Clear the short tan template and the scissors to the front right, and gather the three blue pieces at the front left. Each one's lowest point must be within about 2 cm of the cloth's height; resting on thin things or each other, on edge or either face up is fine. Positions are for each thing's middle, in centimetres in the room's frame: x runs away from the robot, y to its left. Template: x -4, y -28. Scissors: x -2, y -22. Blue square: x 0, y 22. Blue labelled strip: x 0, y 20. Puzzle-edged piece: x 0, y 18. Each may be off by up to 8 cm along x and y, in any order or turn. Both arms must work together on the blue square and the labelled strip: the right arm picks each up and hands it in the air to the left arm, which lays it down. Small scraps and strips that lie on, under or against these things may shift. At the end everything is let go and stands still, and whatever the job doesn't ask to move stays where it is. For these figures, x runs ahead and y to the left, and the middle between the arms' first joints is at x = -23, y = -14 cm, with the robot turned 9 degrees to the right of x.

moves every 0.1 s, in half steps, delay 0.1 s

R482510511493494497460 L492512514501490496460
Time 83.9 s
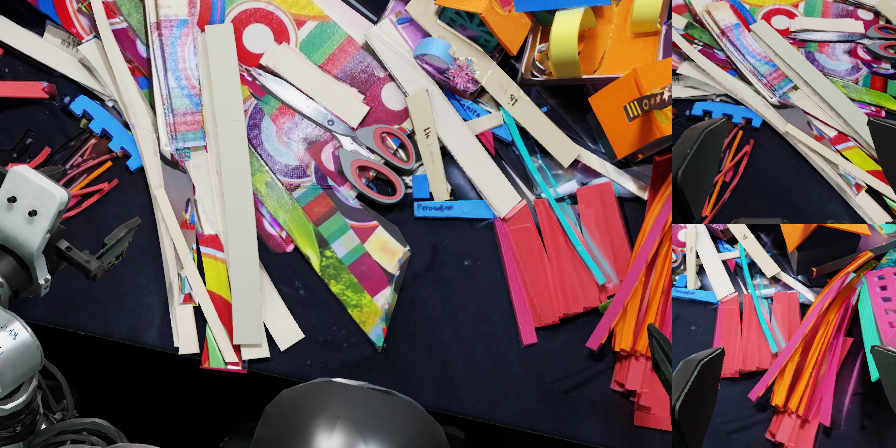C579 R584692271484559579598502519082e577688209 L449697298545560566583498445082e435695239

R464518525487488496460 L485526527503480493460
R446526536481482493460 L477540541503470491468
R438530538479480494480 L470544546501466494487
R435534536479478494492 L470546546501464494500
R435536536479478494500 L470548546501462494500
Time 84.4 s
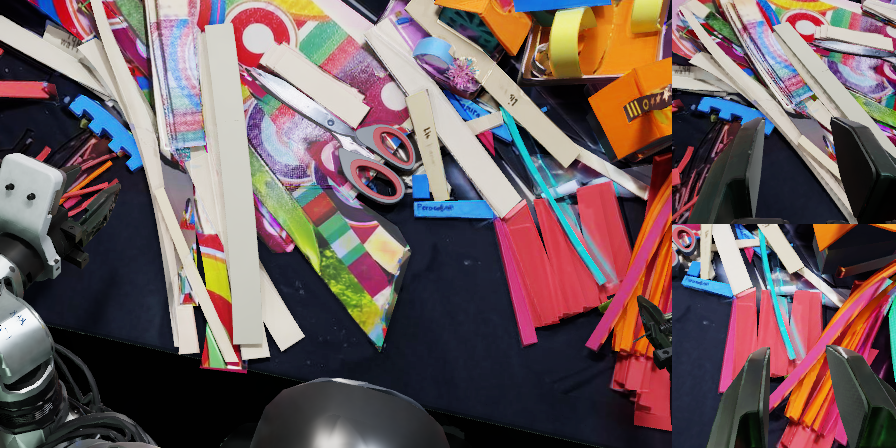C579 R574697279478568570596500529030e579686216 L445704306537556575592491461038e441701242

R445532530483480495500 L471546544499462494500
R454528525485484497500 L471544544497462496500
R459526522487486496500 L475542541495462497500
R456524526489486498500 L479542538495462497500
R445528532487482498500 L480538536496462499500
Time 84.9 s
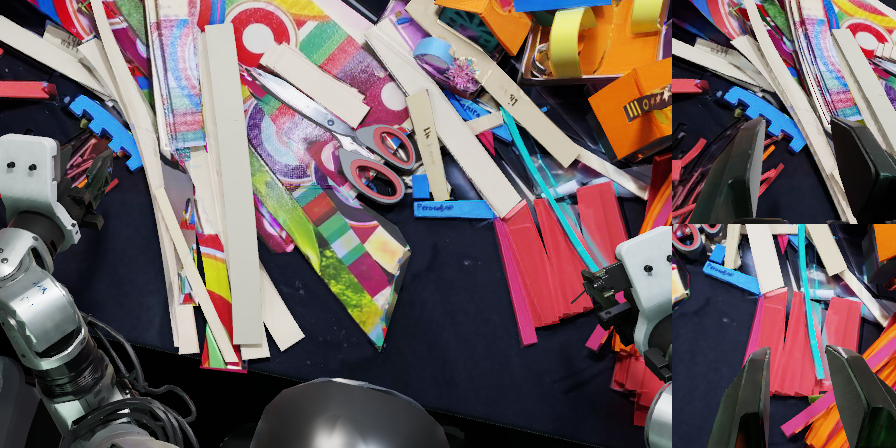C579 R564702285473575560591500542030e579684226 L441714315517555582598485490037e451706247

R436530538487480496500e492486556 L482536536494464499500
R454522525489486498500 L488520523496476501500
R451526523490484500500 L489516518494478501500
R447526532494482499500 L491516520494474501500
R446520536498482498500 L496514521494478499500
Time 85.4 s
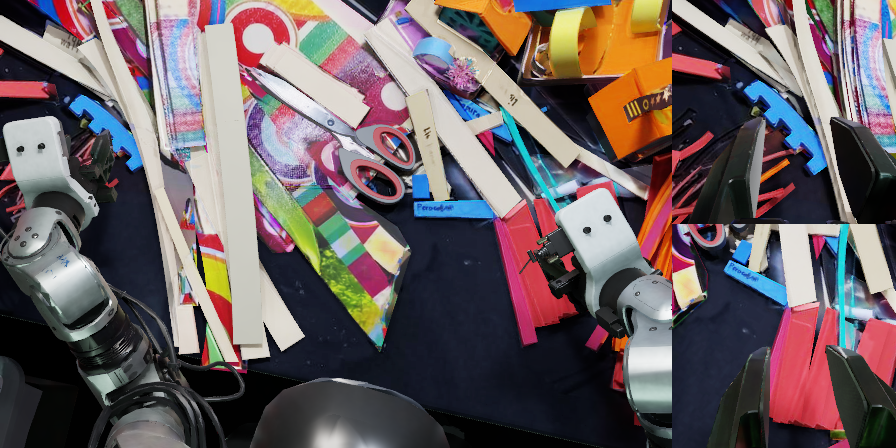C579 R553708292467580550585502553030e577683235 L438720321501559581598483512037e460707253

R448522536498482498500 L495514517492478499500
R447522542500482498500 L495510515492478501500
R443522545500480498500 L501510516494478499500
R441524545502480498500 L500512512490476500500
R439524546504478499500 L501508514488474500500
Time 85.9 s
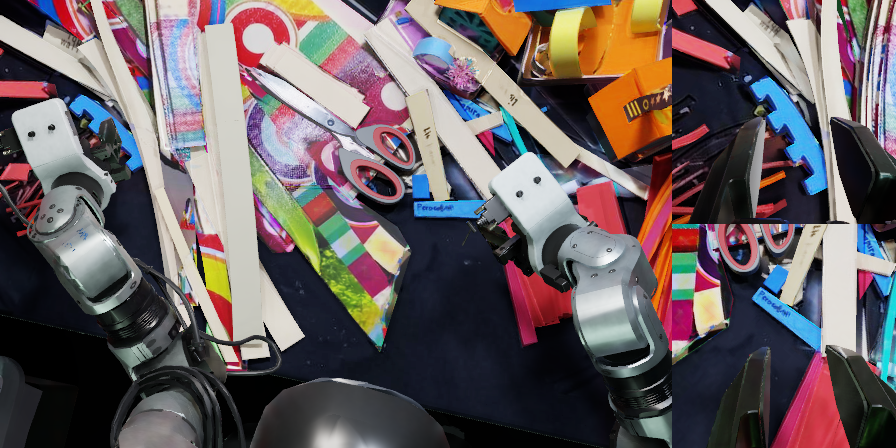C579 R541715299461582543577504564030e571684244 L438724323488564576594482530037e467705259

R447518542504482499500e476488535 L502506512490478502500
R447516544506482501500e474488535 L503506508488478500500
R442516541507480503500 L503504508486478501500
R449512534507482503500 L505498507488482500500
R459506532507486503500 L507500503488484500500
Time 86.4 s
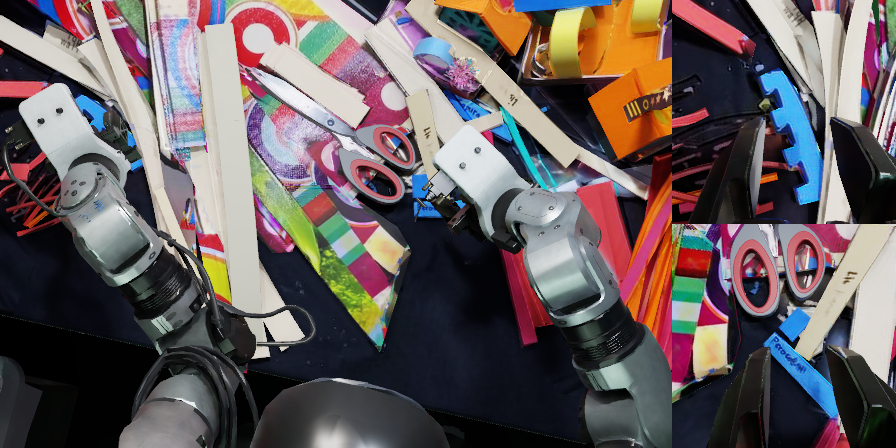C579 R530721307455581539568503573030e565683251 L438726325477572566586484548037e474701265

R465502531509488503500 L507498503488486502500
R463500531509488503500 L509496504490486502500
R469496528509488503500 L507496505492490501500
R477490520508492501500 L505492505496494503500
R481488518506494501500 L505488507496496503500e519478517
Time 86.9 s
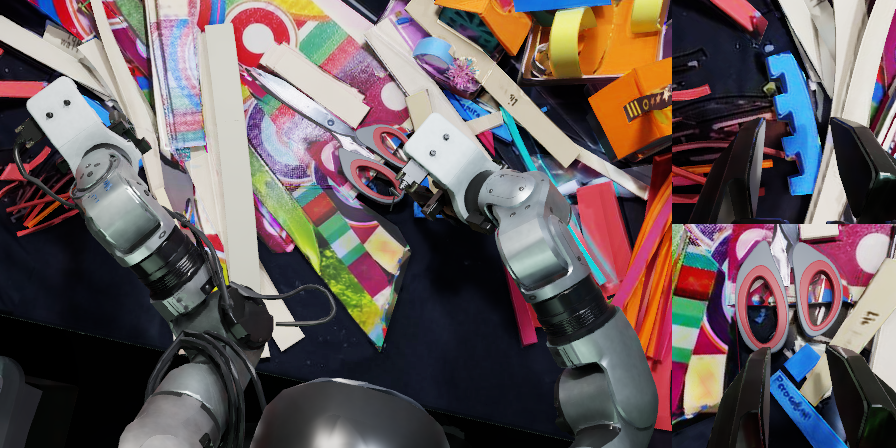C579 R524724311452579537563502577030e561683254 L439728323472577557581487558037e478697268

R481486518507494503500 L505486507496496503500e521476516
R479488518507492503500 L507488505494496503500
R481488518509492503500 L503490504494494503500
R479488518509492503500 L505488507496496503500
R479486518509494503500 L506486509496496503500
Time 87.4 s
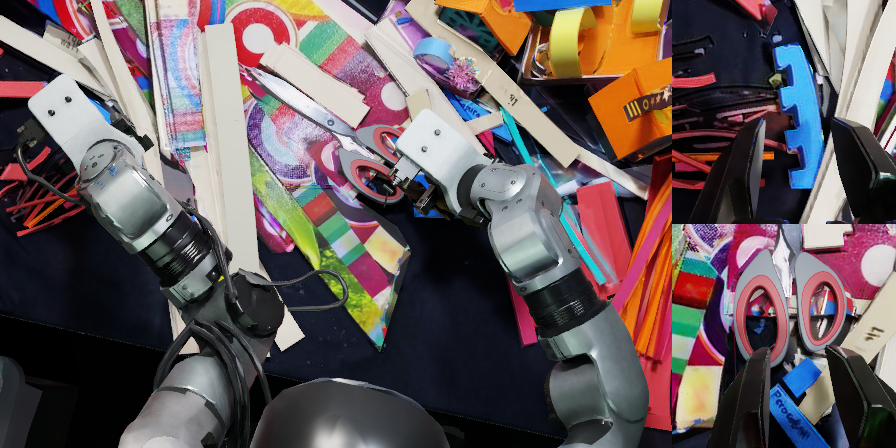C579 R522726313450579537561501579030e559683255 L439729323470581551577489563037e480694271

R479484518507494503500 L506486509496498503500
R484484513506496501500 L506484509
R488482510506496501500 L504484509
R490482510506496501500 L502482512505502505500
R489482508504496501500 L502480512505502505500
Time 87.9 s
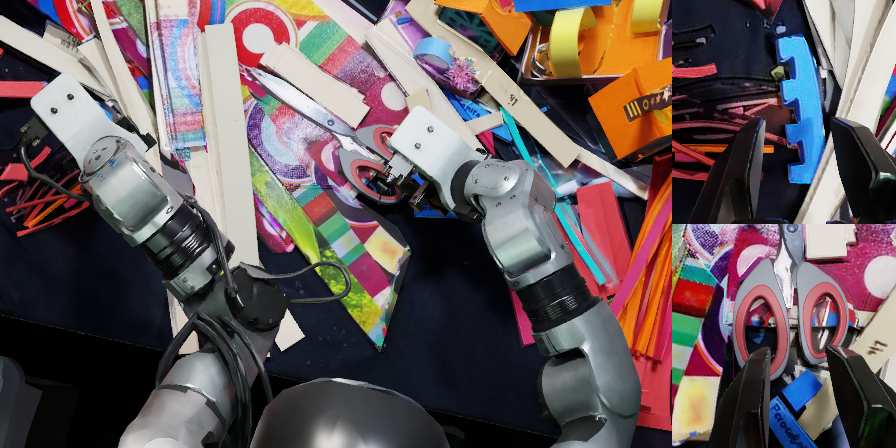C579 R521726314450578537560501580030e558683256 L440730322469583547576491565037e481693272

R489482508504496501500 L503480514505502505500
R489482508 L502480512505502503500
R490482510506498501500 L503480514505502503500
R490480510506498501500 L504480513505502503500
R490480510506498501500 L504480513505502505500
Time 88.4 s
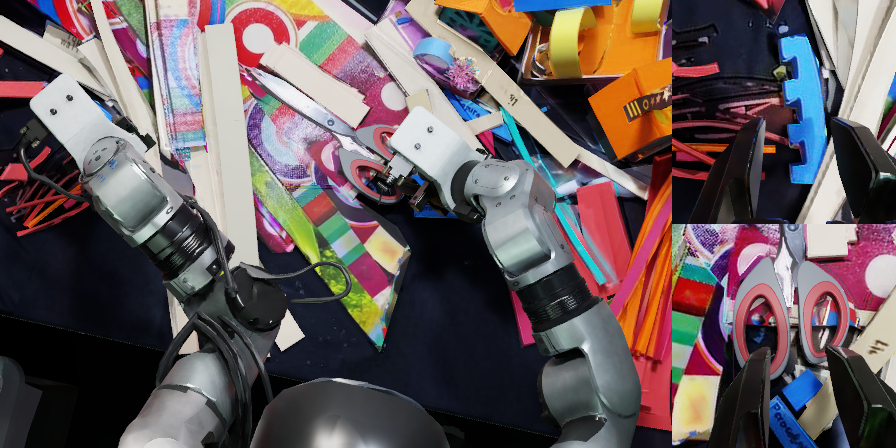C579 R521726314450578537560501580030e558683256 L439730322469583547575491565037e481693272

R489480508504496501500 L504480513505504505500
R489482508504496501500 L505480515505504505500
R489482508504496501500 L503478514505504505500
R490482510506498501500 L503478514505504505500
R490480510506498501500 L503478514505504505500
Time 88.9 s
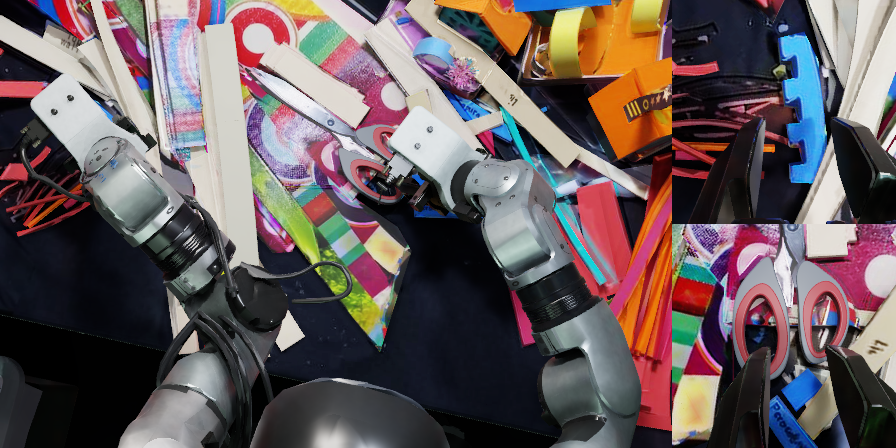C579 R521726314450578537560501580030e557683256 L440730322469583547575491565037e481692272

R490480510507498503500 L501478514505502505500
R479488516504496501500 L494490523505500505500
R469494522502496500500 L486500535505498505500
R472500523501498496500 L486506543505498503500
R476502523 L488508547507498503500
R481504518 L495508540507500503500
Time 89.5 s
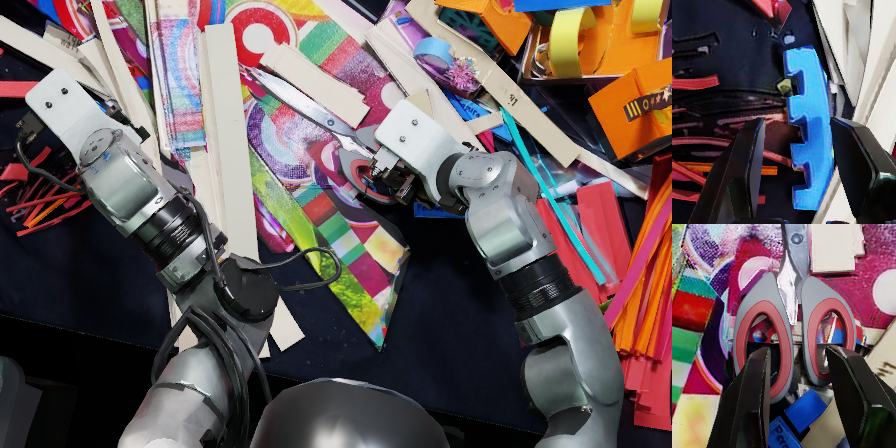C579 R517728316450579535560502580030e553683258 L436733325467583545573493568037e479691273

R484504515 L501506530507502503500
R488500514 L505500526507504503500
R488500512 L502500522507504503500
R490494510 L499494518505504503500
R488486510 L501486518505502503500
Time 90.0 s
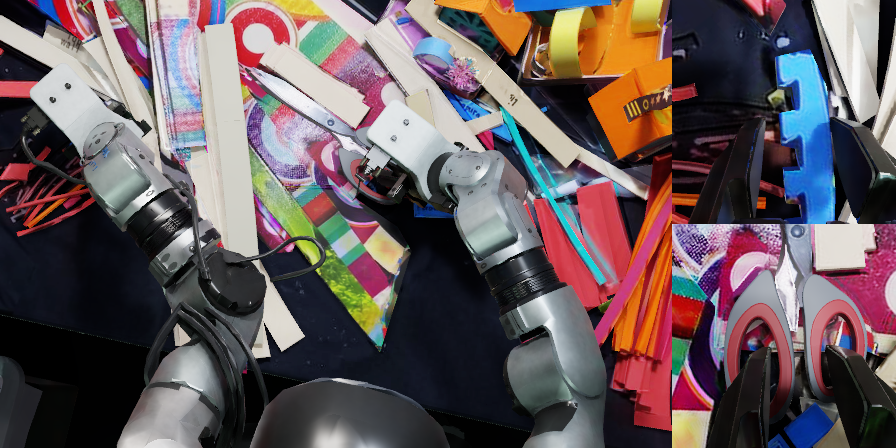C579 R516732317451580536560501580030e550683259 L436737328467582546573492568037e477691274

R490484510504496499470 L504486513503502504463
R489484508504496499470 L506486513505504503463
R489484508504496499482 L509484515504504501472
R487484508504496499483 L509484515504504501472
R489484508504496499483 L509484515504504501472
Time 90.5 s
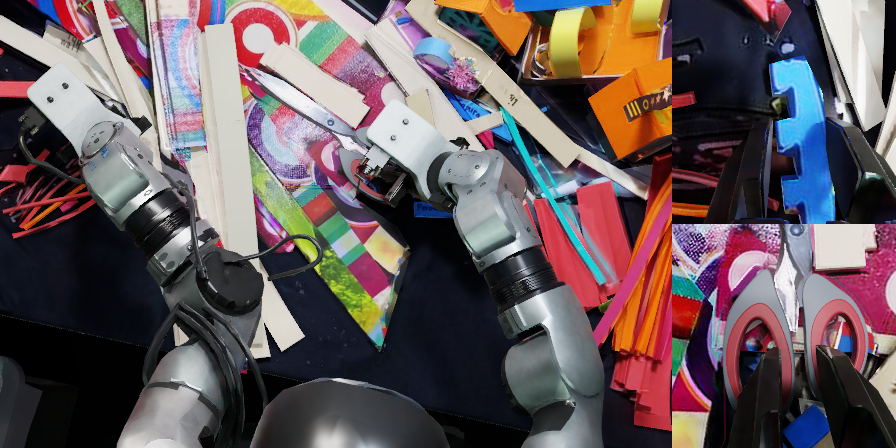C579 R516732317451580535560501580018e550683259 L435738328465582546572492569029e476691274

R487466506 L499472504504504501490
R489450504 L489460494504504501490
R486434503506498501490 L486438492503504504490
R482426503507496503490 L487422496503504508490
R480440504505496505490 L493436505503504508490
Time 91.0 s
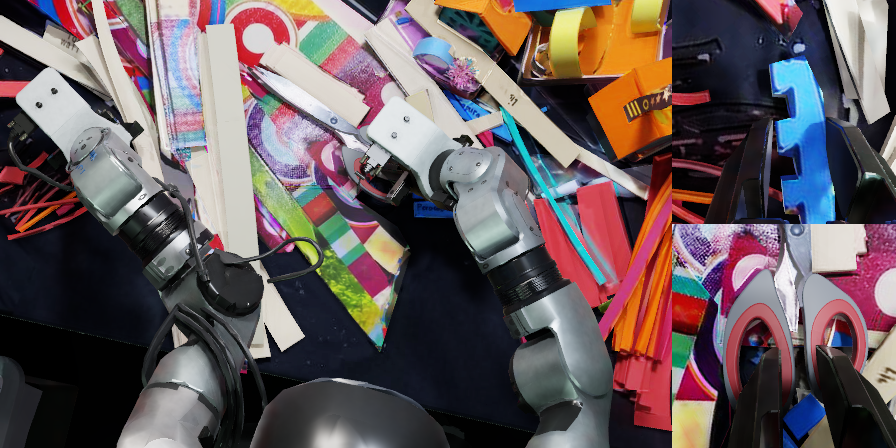C579 R517726316453581535560500580018e552682259 L433733325468583545573491568029e476691274

R483458507505496503490 L498456511505504507490
R485472507505498503490 L501470514505504505490
R487476508507498503490 L501474514505504505490
R485476509507496503490 L503476514505504505490
R487478508505496503490 L501476516505504505490
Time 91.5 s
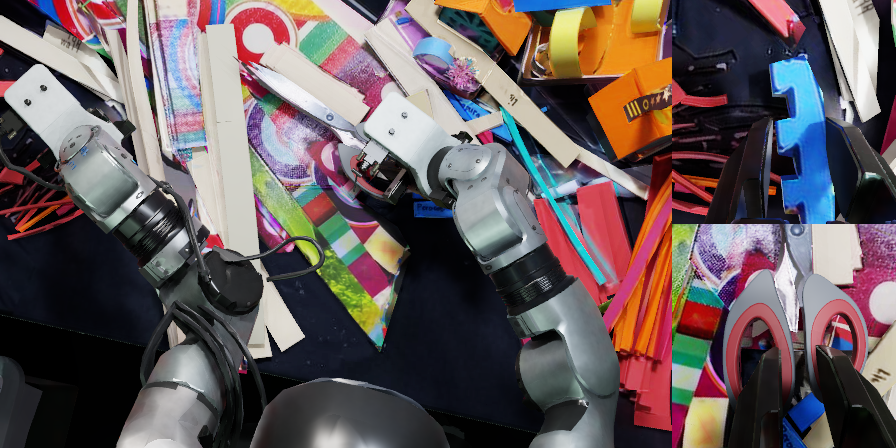C579 R516724316453581535560500580018e553681260 L433730324468583546573491568029e476690274

R489480508505498503490 L501476514505502505490
R489478508505498503490 L501478514505502505490
R487476508507496503490 L503478514505504505490
R485478509505496503490 L503478514505504505490
R487478508505496503490 L503478514505504505490
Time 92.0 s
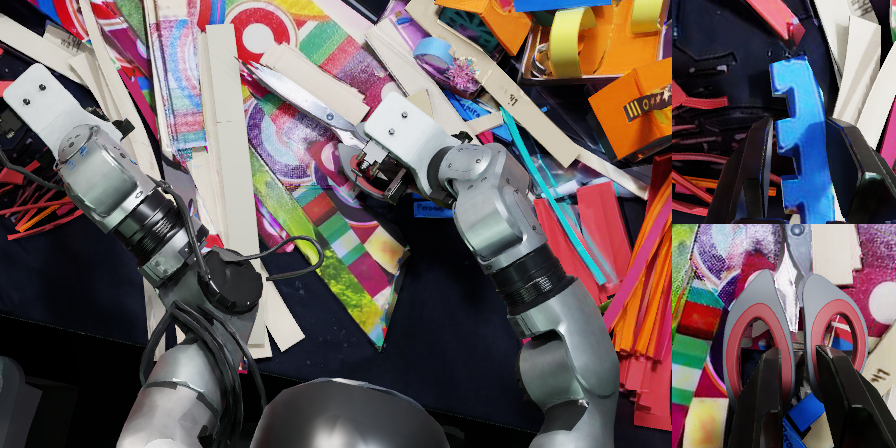C579 R516724316453581535560500580018e553681260 L433730324468583546573491568029e476690274

R487480508505496503490 L503478514503502506490
R485478509507496503490 L503478514503502506490
R488478510507496503490 L503478514503504506490
R487478508507496503490 L503480514505504505490
R487478508507496503490 L500480512505504505490
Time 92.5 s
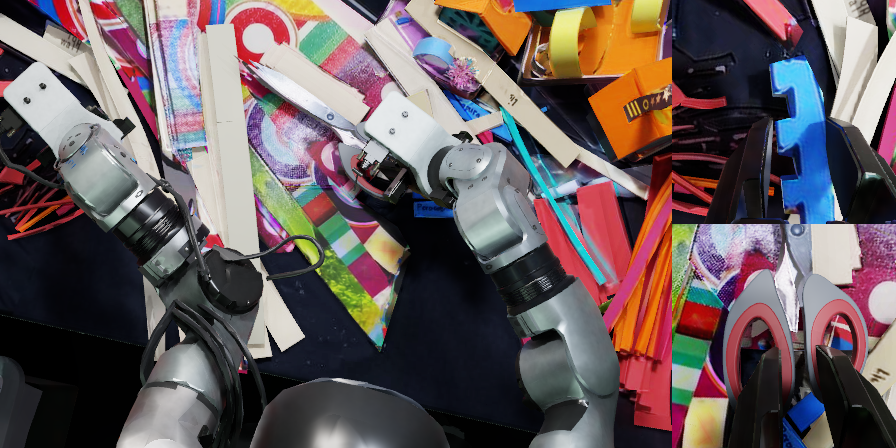C579 R516724316453581535560500580018e553681260 L433730325468583546573491568028e476690274

R487478508507496503490 L500480512505502507490
R487480508505498503490 L500480512505502505490
R489480508505498503490 L501478514505502507490
R489480508505498503490 L500480512503504506490
R489480508505496503490 L500480512503504506490
R496482491505496507490 L499474508512512512490
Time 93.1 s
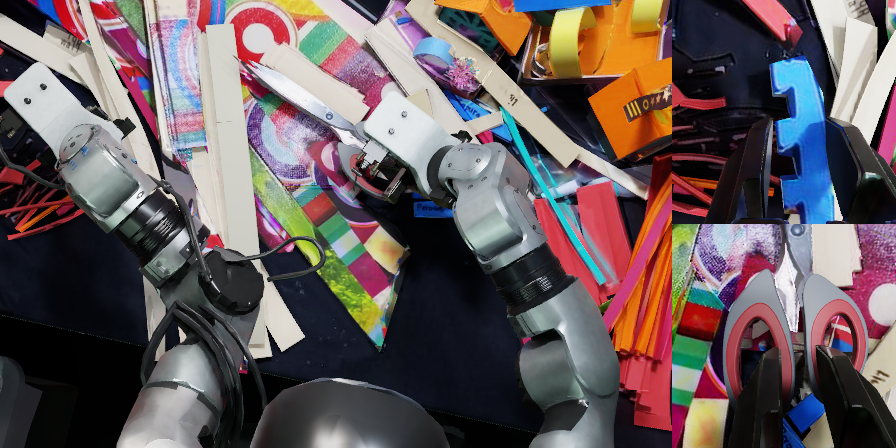C579 R516724316453581535560500580018e554681258 L433730325468583546573491568028e476692273

R506486475506496509490 L498466502520520519490
R509488458506494511490 L499460496524528522490
R508486454506494511490 L508456497528532521490
R507482450506492511490 L512462490526536520490
R508480446506492511490 L520464486526540518490
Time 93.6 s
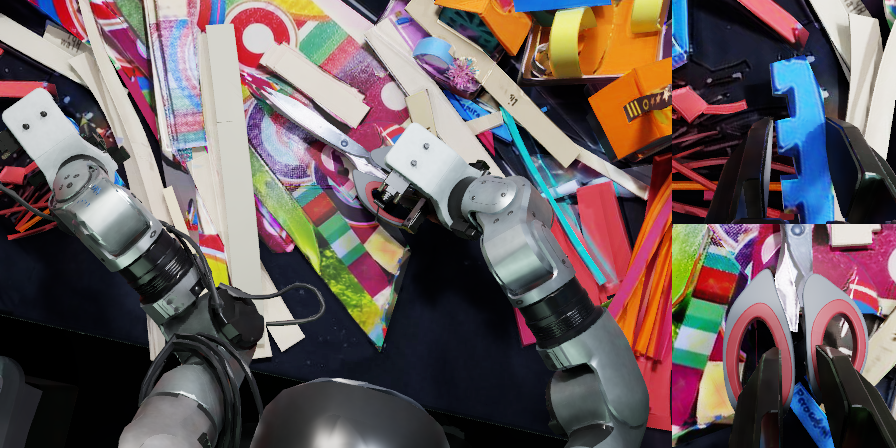C579 R521726306449579534559503581018e562686251 L431729319468573560584492554028e474701264

R510478441508492509490 L523464480521542516490
R511478437508494509490 L530466476519544513490
R511476435507494507490 L537472469514544510490e483528438
R512474433507496507490 L538474463512544508490e482524436
R512480431507498505490 L536486453504542509490
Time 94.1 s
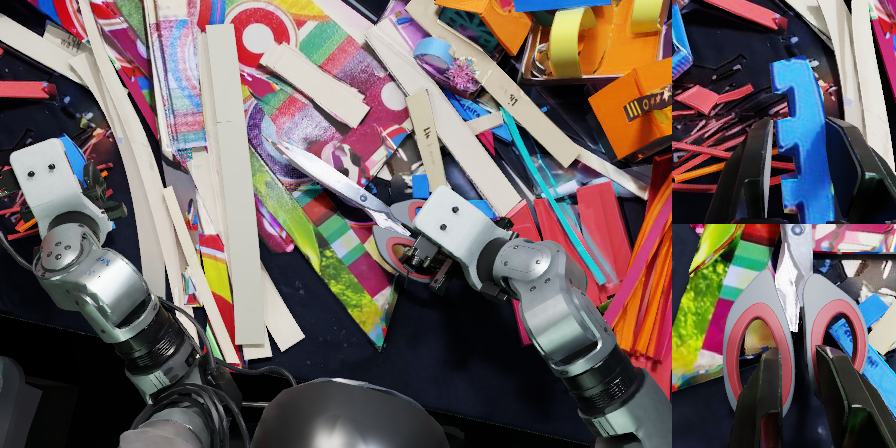C579 R527726291446577534557504582018e571689238 L434727310482566573596496528028e468709249

R513484428507500503490 L535492447499542508490
R506484452507498503490 L530492466501530506490
R506492454506500501490 L533500468496530503490
R507506448506504499490 L536514461490534502490
R504504457506502499490 L529512468490528502490
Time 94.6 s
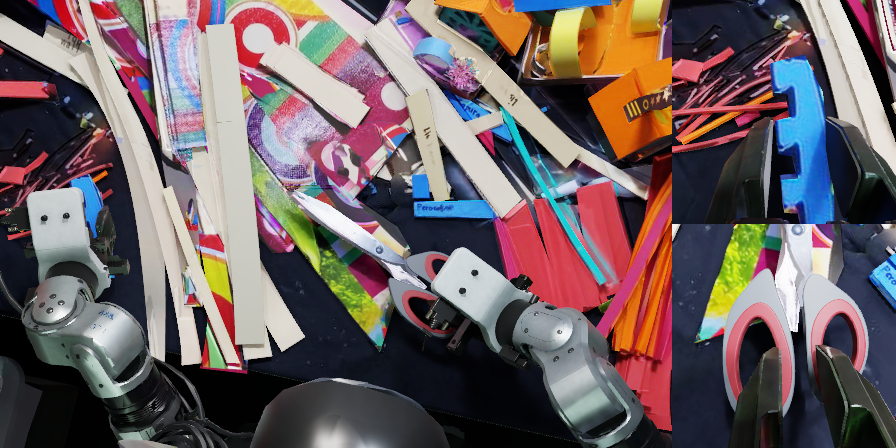C579 R531728276448578535559504580018e575690225 L439729298496570571600500505028e464711237

R497510474510504498490 L526514485490526500490
R498522480509510496490 L521520494486524499490e488498500
R497534482506508497490 L515532495488518500490e500500500
R489528496 L506534501494508501490
R489514506 L503518504
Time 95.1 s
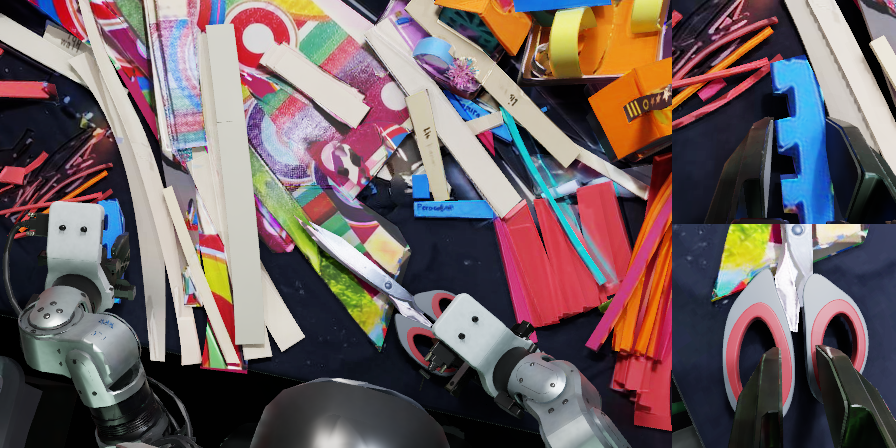C579 R532733271451578540563500577018e575691216 L442735295507576565600499491028e461711233

R492508501 L503506504
R494498499503498504514 L503498504502502502514
R494496499501500504509 L503498504500502500513
R494496499501500504507 L505498503500502500511
R496498499 L505498503
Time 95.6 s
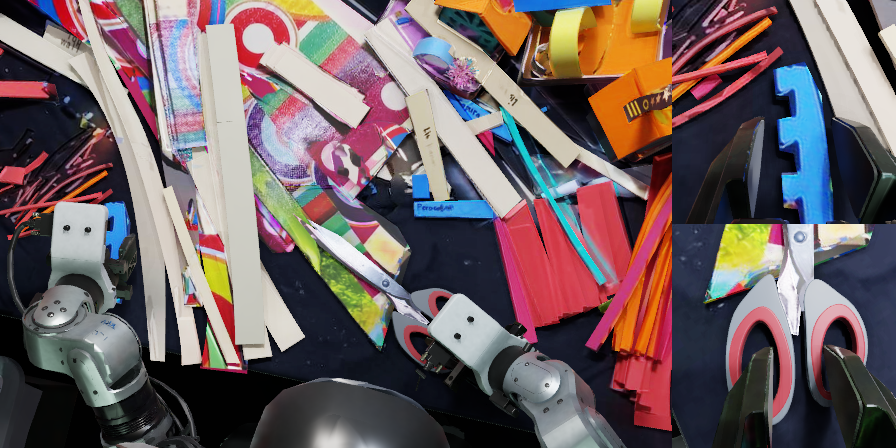C579 R531734272451577541563499578027e575691216 L442736296506576565600500491040e462711233

R496498499 L507498503
R496498499 L506498501
R496498499 L507496503
R497478496 L506478499
R501458494 L503460493503504504500
R499442516507508505500 L503460495502518512500
R497440541513518506500 L508476497504530520500
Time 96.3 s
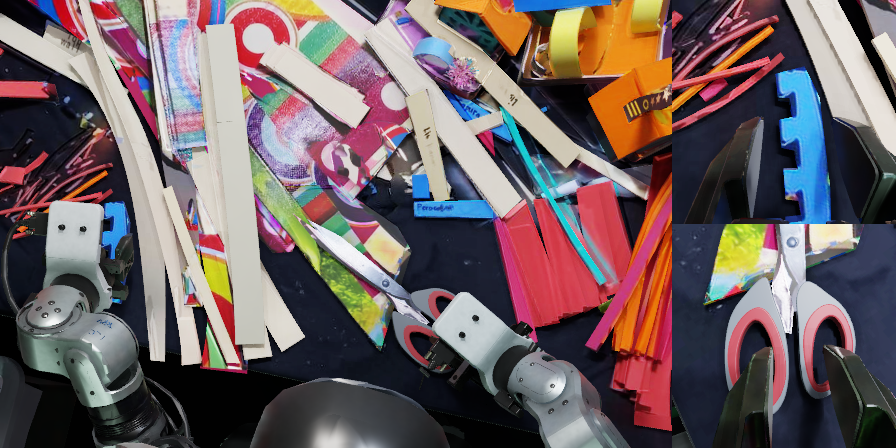C579 R532730272452577542565499576027e574692218 L441731295507576565599501488040e459711233

R494452566516526507500 L513488502504538520500
R496466578515526505500 L517492505508540519500
R497482562509520503500 L515492505506532513500
R501492563508522499500 L514494501508530509500
R499496571508524499500 L513492502510532508500
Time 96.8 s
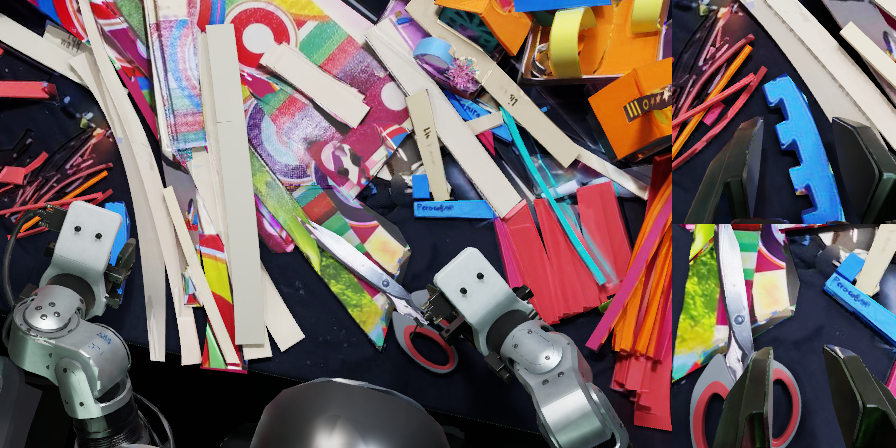C579 R531723286458571557577495564027e569696226 L443730295514576564593513464040e455710229

R497496564508520499500 L510492500507528507500
R500502565505522495500 L510488500509532504500
R499500571507526495500 L511486496511534502500
R496498578505528493500 L513476492512542498500e464482478
R500500569502528489500 L515470491513542496500e458478481
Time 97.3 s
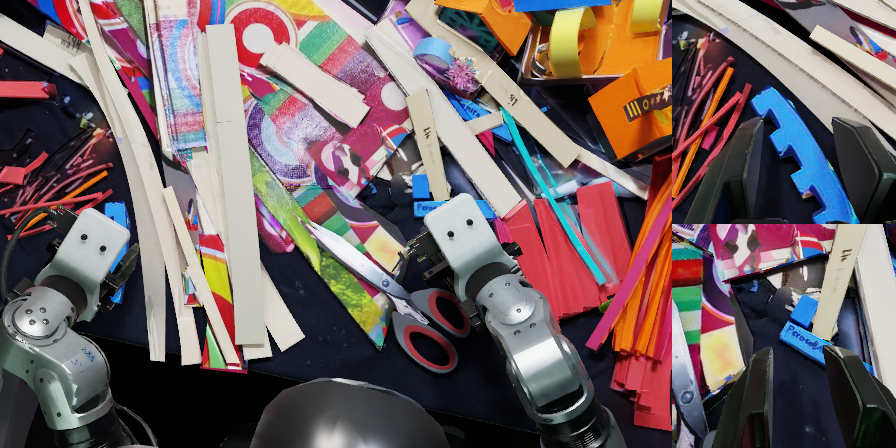C579 R530723302471568567588490547027e561699235 L445729294527572563581518444040e452708226

R500500547501518492500 L513474496509530494500
R499500539501516492500 L518470497508526488500
R499494537500516490500 L513466496504526487500
R491492538501516492500 L511464494504528487500e459474499
R497494529501514492500 L511470494502522489500e461472497
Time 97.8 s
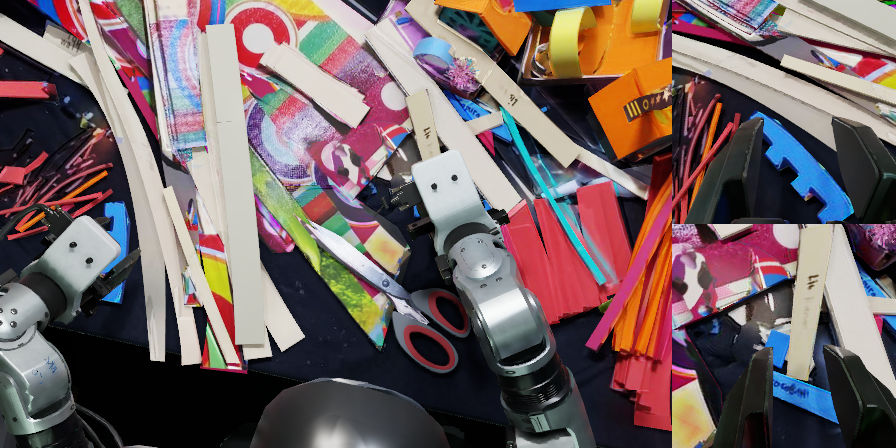C579 R530724311486571569593485534027e553699243 L448722294546567558567516428040e445704225

R498494521501510494500 L511476496500516490500
R495492515501506494500 L514480497500510490500
R492490514501504496500 L510482498501510492500
R490490514501502496500 L506482499501508494500e475476496
R490488514501502496500 L504482499501508494500e471472495
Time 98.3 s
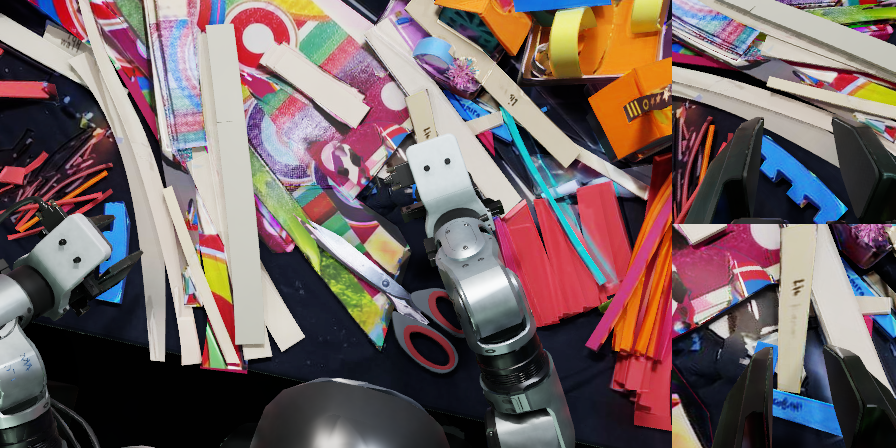C579 R531726313494573568594482528027e548698246 L450718293555564554562513422040e440701226

R490488514501502496500 L508484499499510494500
R490488512 L508488501501506492500
R492486510 L504494499
R489484508 L502496498e493490495
R487484508506498501500 Le493490495
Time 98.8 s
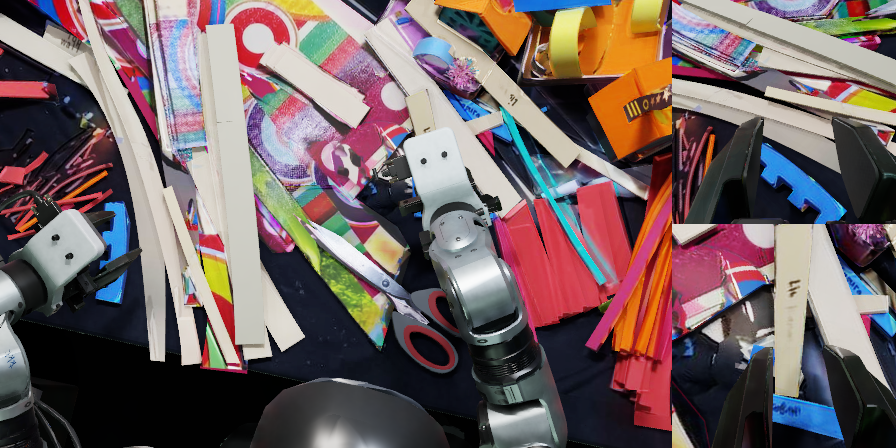C579 R531727313497574567595481526027e547697247 L451716293559562551559510420040e437697225

R487484508506498501500
R487484508506498501500
R489484508506496501500
R487484508504496501500
R485484509504496501500
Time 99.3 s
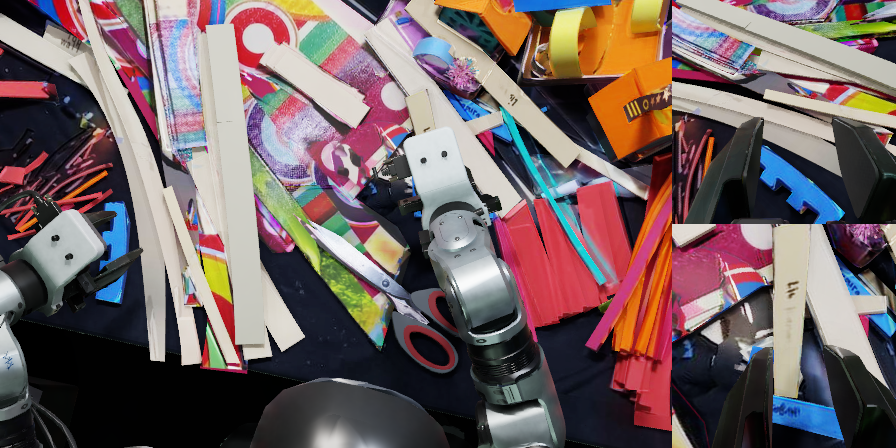C579 R531726314497574567595481525027e546697247 L451716293559562551559510420040e436697225

R487486506
R487486506504496499500
R487484506506496501500
R487484506506496501500
R487484508506496501500
R487486506504496501500
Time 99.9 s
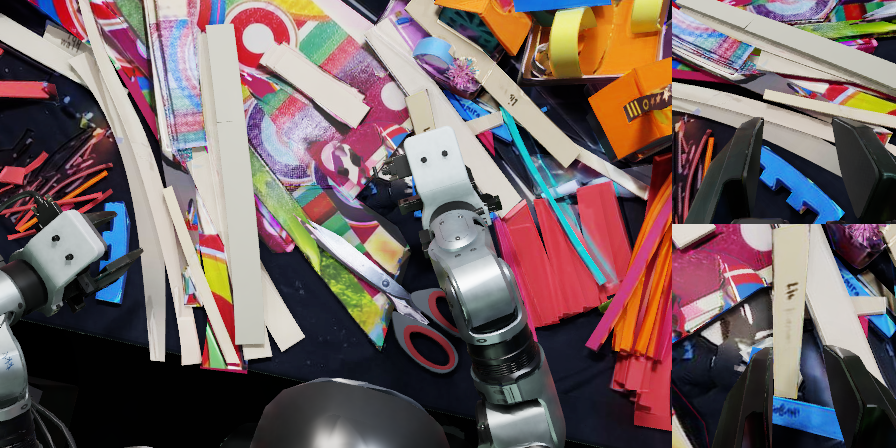C579 R531726314497574567595481525027e546697247 L451716293559562551559510420040e436697225

R487486506504496501500
R486504513505496493500
R483520519508498486500
R486524521508498486500
R487518519509496492500
R493514516506496497500
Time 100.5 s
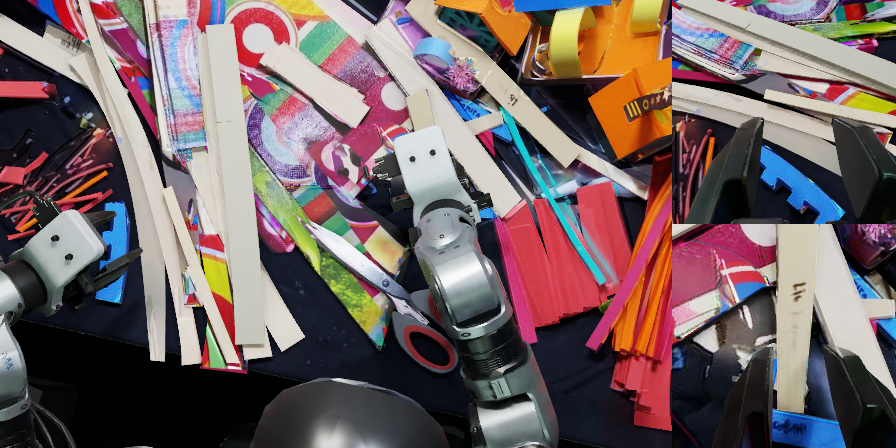C579 R531731316502573569594474524027e545698247 L451716293559562551559510420040e436697225

R490512514506496499500
R492504510
R489496508
R489492504502496502473
R489492504502496502473
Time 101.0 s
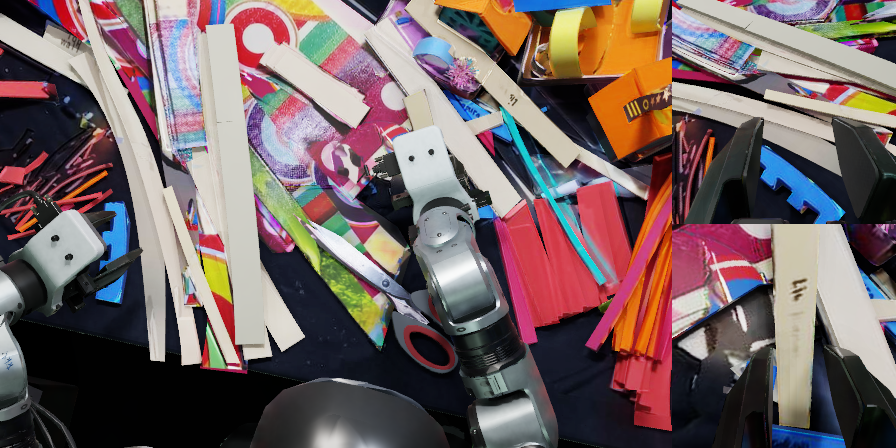C579 R531733317503572569593473524020e545698247 L451716293559562551559510420040e436697225

R489492504502496500481
R491492504502498500481
R491490504504498499481
R490474500
R491458496
R490446490
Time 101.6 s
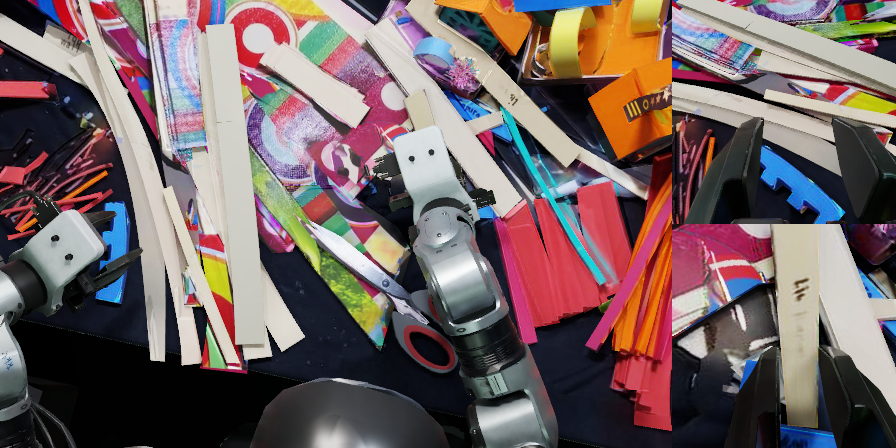C579 R531732316504572569593473523020e545698247 L451716293559562551559510420040e436697225

R486444490
R487456494
R488472500
R485480507505494503490
R485482507504494501490
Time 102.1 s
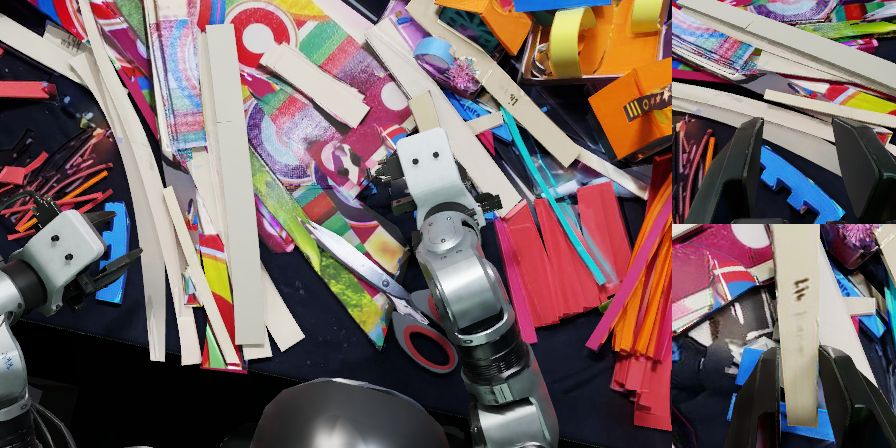C579 R532727314504572569593473523020e545698247 L451716293559562551559510420040e436697225

R485482507504494501490
R485482509504496501490
R483482509506496501490
R485482509504496501490
R485484507504494501490
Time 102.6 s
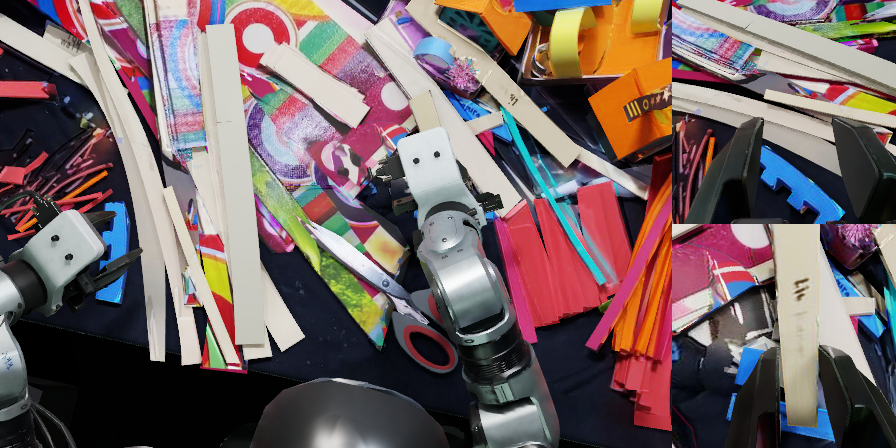C579 R532726314504573569593473523020e545697248 L451716293559562551559510420040e436697225

R485484507504494501490
R483484507504494501490
R483484507504496501490
R485484507504496501490
R485484507504496501490
R485484509506494501490
R485484509506494501490
R488482502516484499490
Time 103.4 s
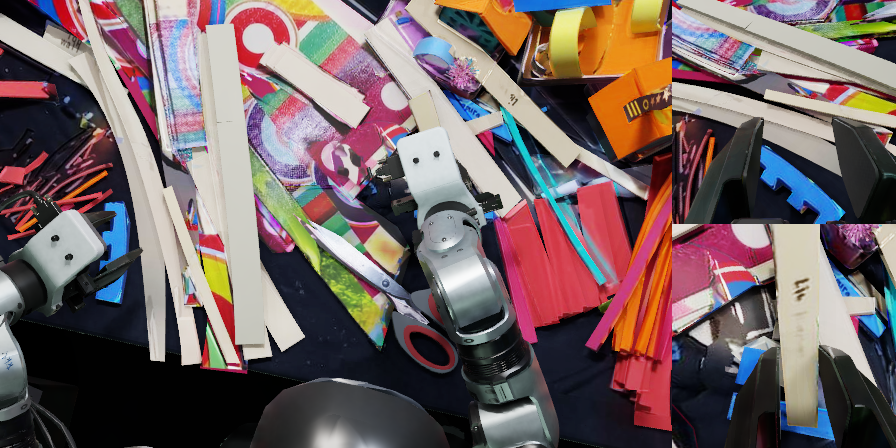C579 R532726314504573569593473523020e547698246 L451716293559562551559510420040e436697225

R493480493528474495490
R496478478534468496490
R488478470535464500490
R491476463531468504490
R494478458528470509490
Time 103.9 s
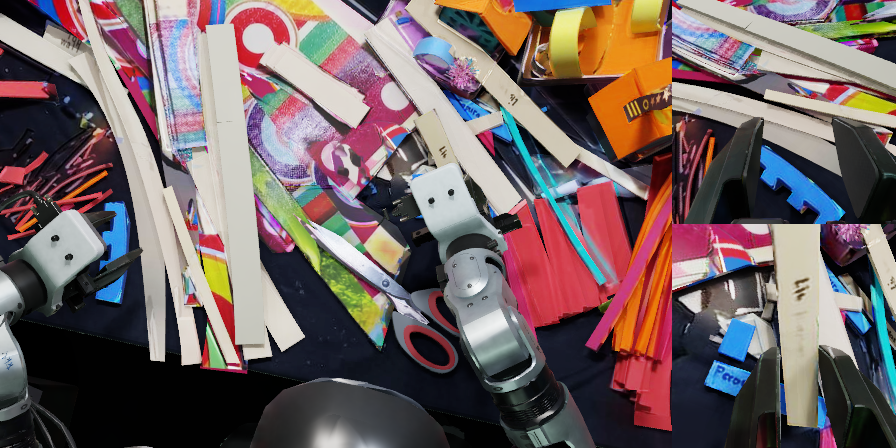C579 R536727308494561579587465533020e557700235 L451716293559562551559510420040e436697225

R501476451523476516490
R508476446518480521490
R512472441509488529490
R515470436504494532490
R507470458503496526490
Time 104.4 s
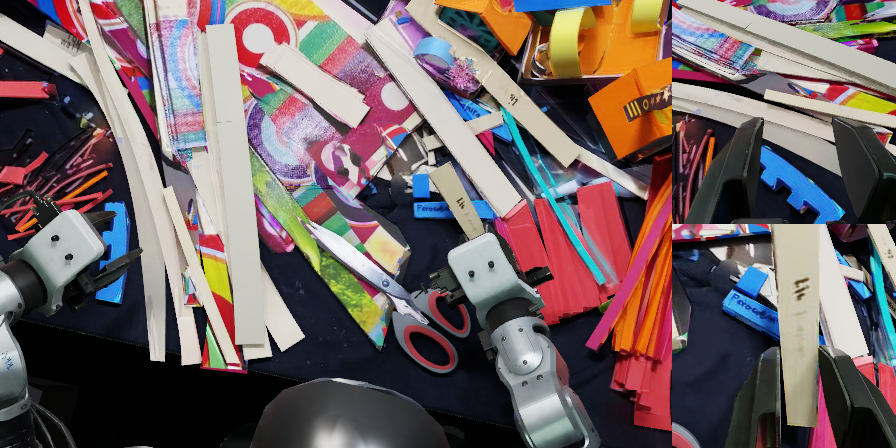C579 R542727294479554581588475540020e567699216 L451716293559562551559510420040e436697225

R508474456496500523490
R510478445489504526490
R510486443486504523490
R508490442483506519490
R506496434477508518490
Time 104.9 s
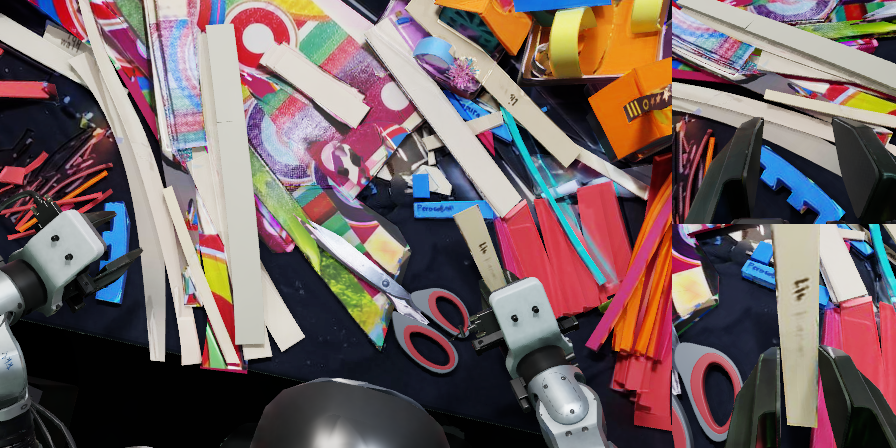C579 R545725283474557578592491538020e568695204 L451716293559562551559510420040e436697225

R503500440478508514490
R497506442477510508490
R496516436472512503490
R495524438469512497490
R493524452472508493490
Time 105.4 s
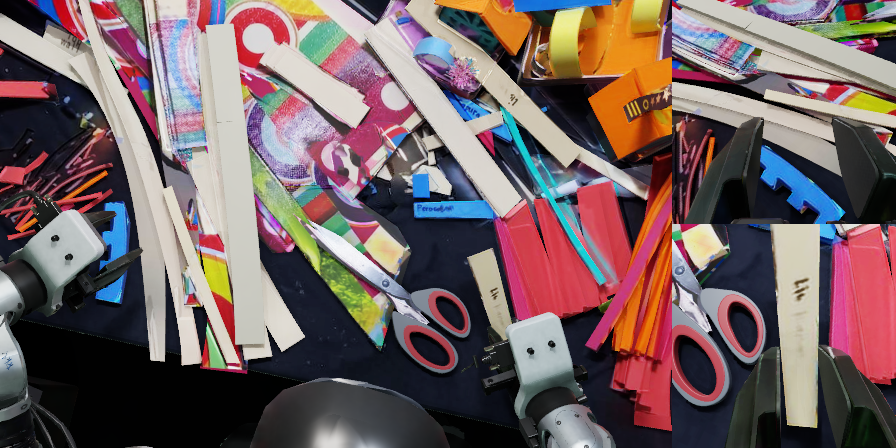C579 R547728269478570568596502529020e567694199 L451716293559562551559510420040e436697225

R490526469478504490490
R489522484482502489490
R486526492489500494490
R487530494494498499490e513492506
R491522496e518484497
